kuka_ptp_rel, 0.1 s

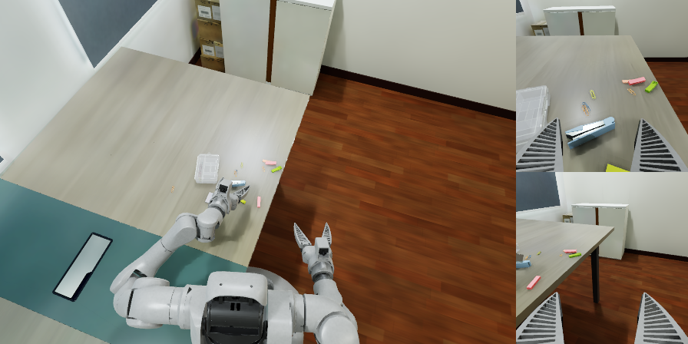R joints -125 -20 17 -168 27 -26 -14, 358 -240 102, 91 6 -40, 7 -100 -1, 111. L joints 43 37 25 -140 -76 55 61, 549 69 69, 82 -20 -54, -26 -97 -3, 107. Camera -126 -36 1244, 53 1 -85, 5 -100 2

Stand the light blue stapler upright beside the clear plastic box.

R: GRIP(112.3)
L: PTP_REL {A1 3.41, A2 -10.53, A3 2.92, A4 0.38, A5 14.08, A6 2.41, A7 -0.20}
L: GRIP(112.7)
